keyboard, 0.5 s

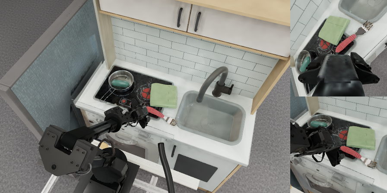R -5 721 434, 30 74 61, 38 49 -78, 51. Camera 859, 0 82 57, 100 0 0

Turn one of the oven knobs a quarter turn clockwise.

> a9 f11 s23 k11 q12 l20
